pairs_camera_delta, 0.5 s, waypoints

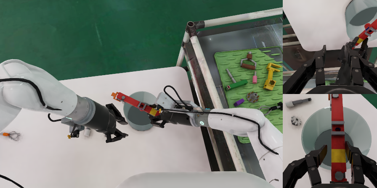R 39 70 939, -64 -2 77, 46 -82 35, 36. L -57 120 771, 37 33 87, -6 -92 38, 36. Camera 1037, 0 -40 -92

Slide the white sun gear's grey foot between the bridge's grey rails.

R: position x=+14 y=-2 z=-13 rotation rx=+0.4 ry=+0.2 rz=-0.1 grip=+1 | L: position x=+0 y=+0 z=+0 rotation rx=+0.0 ry=-0.2 rz=+0.0 grip=+1
